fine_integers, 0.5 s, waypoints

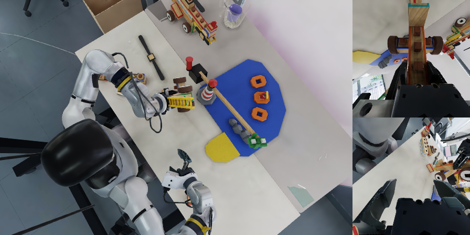R 162 -144 140, 4 80 -60, 74 38 55, 81. L 309 35 171, 71 -5 -71, 45 80 39, 31. Camera 177 -135 900, 11 15 -98, 78 -63 0
16150,-14418,14013,-10607,-23187,-11854,8081,30862,3498,17146,7728,22405,2477,3141

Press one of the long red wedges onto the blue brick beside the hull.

12503,-24628,8404,-10919,-28271,-4402,8169,30387,1164,17968,3653,23517,-2230,0
